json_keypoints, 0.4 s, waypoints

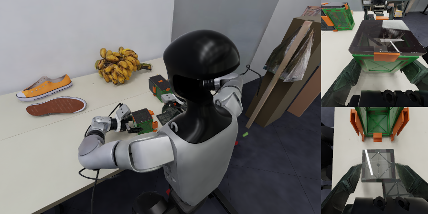R 261 -107 30, 8 60 -80, 99 -15 -2, 74. L 284 39 44, -11 -90 -42, -99 12 0, 73. Camera -175 232 572, 62 -43 -66, -57 -83 0
{"right": {"points": [252.1, -178.7, 125.5, 214.8, -100.2, 30.4, 307.5, -114.0, 28.8]}, "left": {"points": [297.3, 147.0, 94.2, 237.5, 44.5, 44.4, 329.9, 33.0, 44.1]}}

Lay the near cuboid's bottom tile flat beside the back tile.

{"right": {"points": [253.7, -176.8, 129.0, 222.1, -98.0, 34.9, 303.3, -109.9, 33.4]}, "left": {"points": [297.3, 147.0, 94.2, 244.0, 43.6, 44.5, 323.4, 33.8, 44.1]}}
